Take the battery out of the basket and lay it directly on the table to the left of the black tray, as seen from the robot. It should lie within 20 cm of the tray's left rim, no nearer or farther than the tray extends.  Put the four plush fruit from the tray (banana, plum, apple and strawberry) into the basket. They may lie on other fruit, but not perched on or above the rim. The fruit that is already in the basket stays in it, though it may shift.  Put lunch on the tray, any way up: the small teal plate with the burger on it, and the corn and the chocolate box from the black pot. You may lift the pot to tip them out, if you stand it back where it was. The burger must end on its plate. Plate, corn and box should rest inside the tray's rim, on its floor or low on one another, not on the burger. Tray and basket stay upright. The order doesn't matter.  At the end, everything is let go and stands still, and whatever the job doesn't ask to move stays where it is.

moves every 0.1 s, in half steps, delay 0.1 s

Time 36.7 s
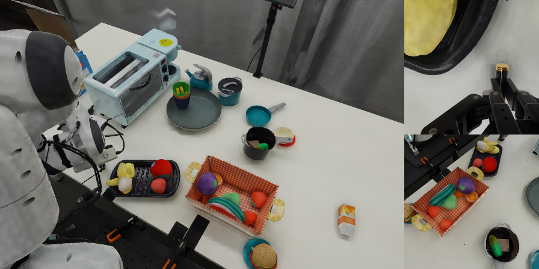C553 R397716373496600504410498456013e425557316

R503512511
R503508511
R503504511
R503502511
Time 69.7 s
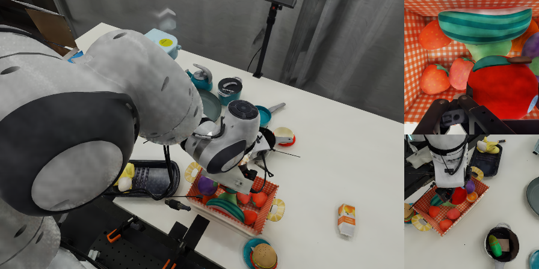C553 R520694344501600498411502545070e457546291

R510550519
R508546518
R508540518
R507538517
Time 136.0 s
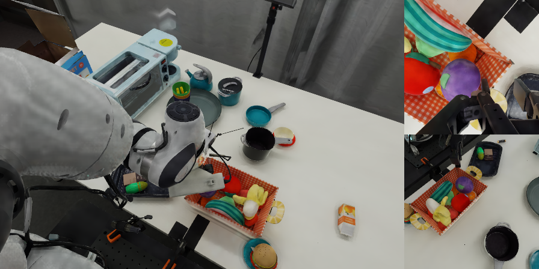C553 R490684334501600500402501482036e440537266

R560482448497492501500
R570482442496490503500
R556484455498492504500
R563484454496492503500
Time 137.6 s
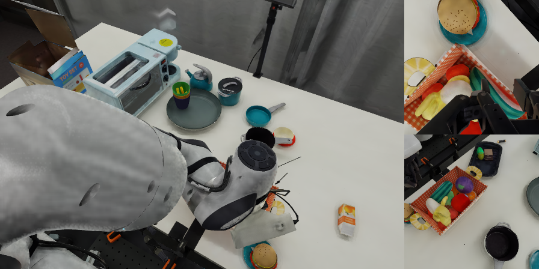C553 R523682307503600499404502472036e446538264

R569516455500490504500
R576518452500488504500
R567516459499490502500
R563518463499492502500
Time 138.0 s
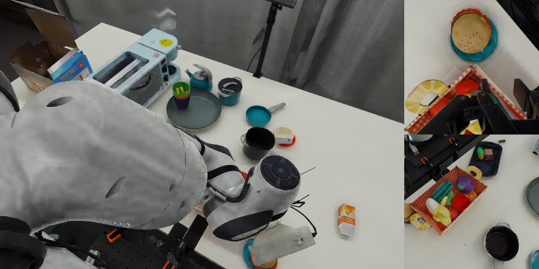C553 R532684299501600499405501468036e450539269

R555518470499492502500
R552518475501492503500
R548516478502492501500
R543514482502494501500
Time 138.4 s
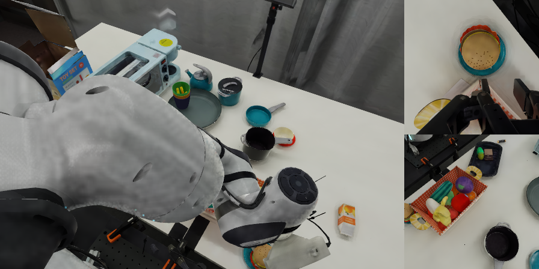C553 R537686295501600499406500466036e453541273

R537510486
R532510490
R532508492502494501500
R527506496
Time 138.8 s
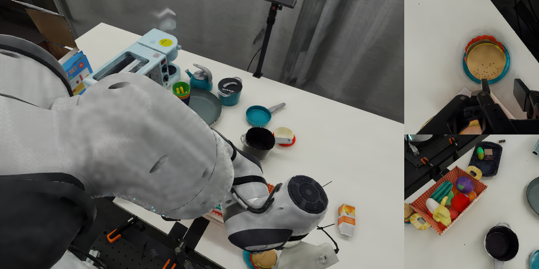C553 R540687291501600499407500464036e456542277

R526506498
R525506500
R521506502
R518506505
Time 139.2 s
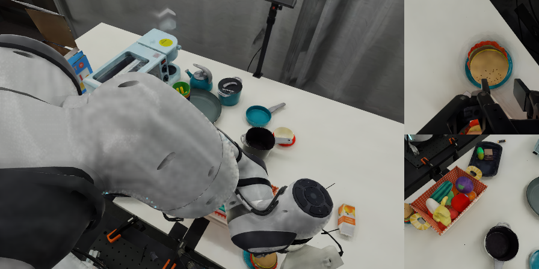C553 R542688290501600498407500463036e457543278

R514504508
R513504509
R512502511
R512502511
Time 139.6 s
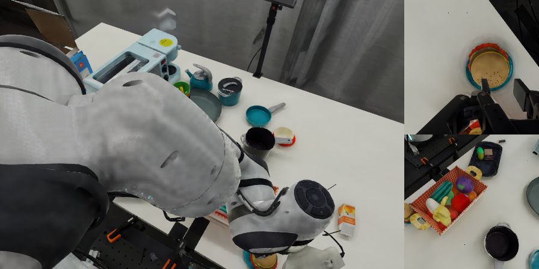C553 R543688290501600498407500463036e458543279

R511502508
R507502504
hold
hold
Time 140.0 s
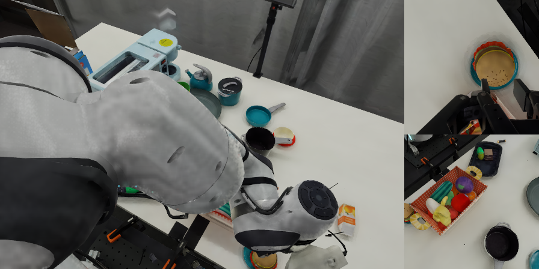C553 R544688291501600499407501462036e459544280

hold
R496498500
hold
hold
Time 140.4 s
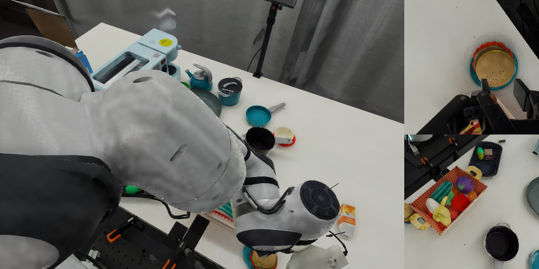C553 R544688291500600499407500462036e459544280

hold
hold
hold
hold
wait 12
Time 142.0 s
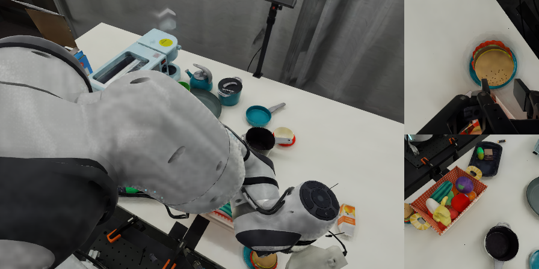C553 R544688291500600500407500462036e459544279

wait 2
R500520500500500500540
R497538501500500500540
R497556501500498500540
R502570501498498499540
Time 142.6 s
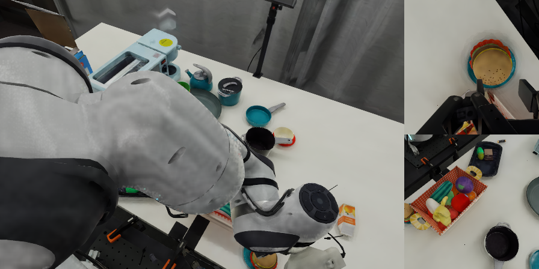C553 R542690291499600502407500463056e460544281

R505580498496498498533
R509582496495498497524
R512572495495498497515
R515562497496498495507
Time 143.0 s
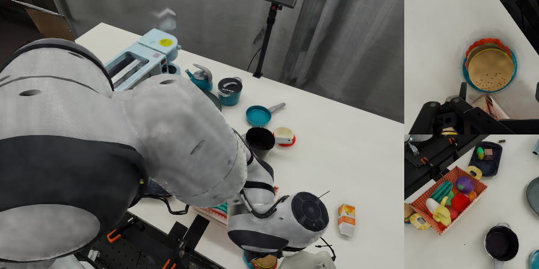C553 R541698291498600502407499463085e463547285

R519552499496498495500
R521546500
R521542502
R521540502
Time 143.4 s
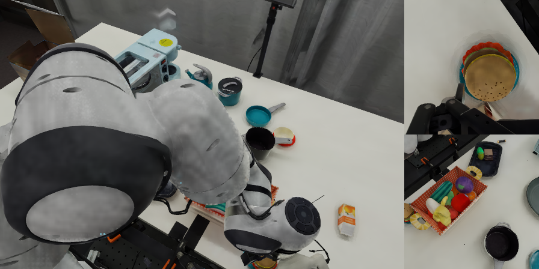C553 R540704291499600501407499463089e467550288

R520538501
R520536501
R520536501
R520530501
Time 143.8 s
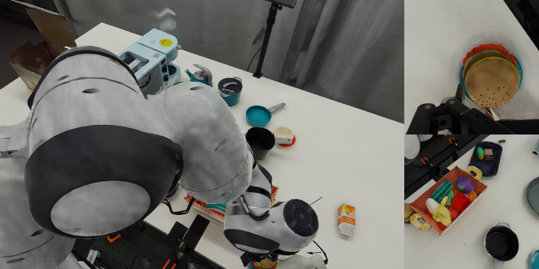C553 R540706291499600501407499463089e469551289

R520526501
R517522502
R517520502
R517518502
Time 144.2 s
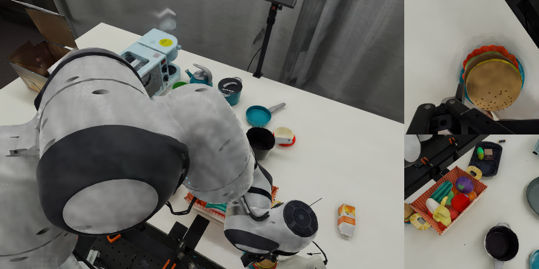C553 R541708290499600501407499463089e471553290

R517518502
R513516500
R509514500
R506508501
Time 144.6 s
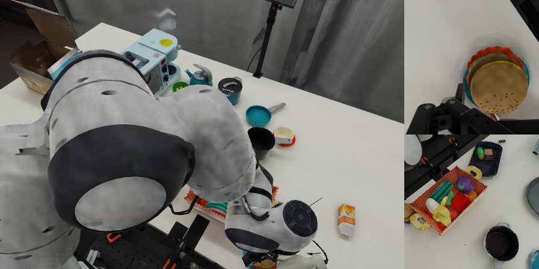C553 R542710291500600500407500462089e472554291

hold
hold
R500494500
R497494501
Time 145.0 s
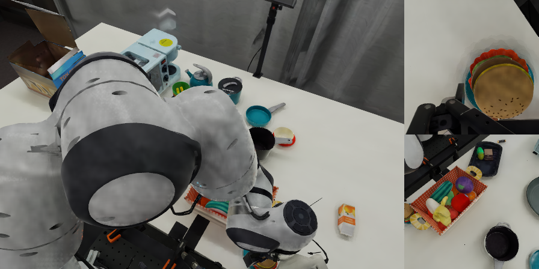C553 R543710291500600499408500462089e473555292

R496494500
R496496500
R496496500
R496496500
R496496500
R496496500
R496496500
R496496500
R496496500
R496498500
R496498500
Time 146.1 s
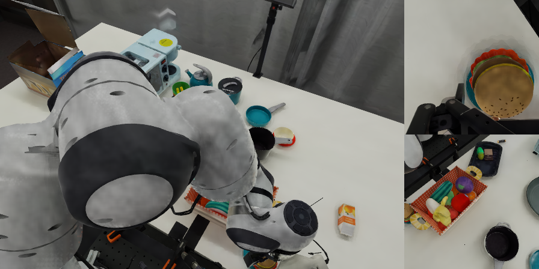C553 R543710291501600500407500462089e473554292

hold
hold
hold
hold
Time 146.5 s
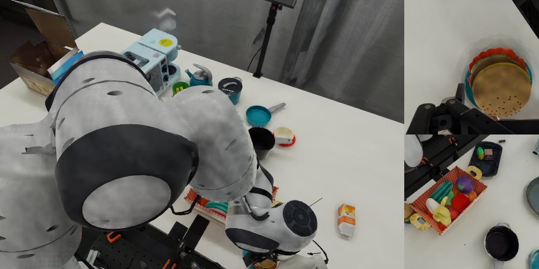C553 R543710291500600500407500462089e472554291

hold
R500502500500500500460
R500502500500500500460
R500502500500500500460
R500502500500500500460
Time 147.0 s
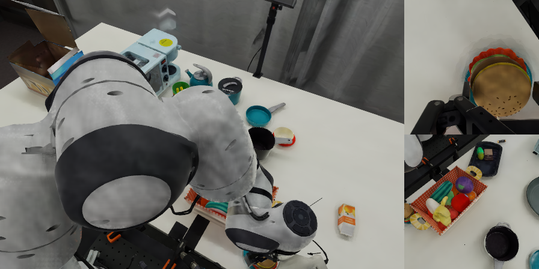C553 R543710291500600500407500462067e472554291

R500502500500500500460
R500502500499500502460
R500502500499500502460
R500502500499500502460
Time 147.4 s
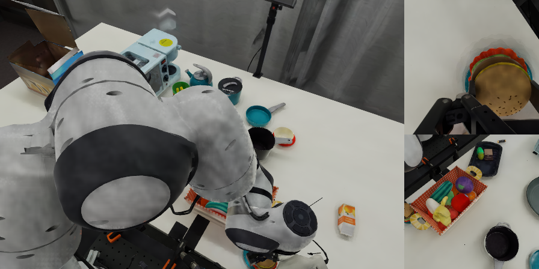C553 R543710291501600500407501462064e472554291

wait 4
R497490501
R497478501
R485476503
R478476507
R477478508
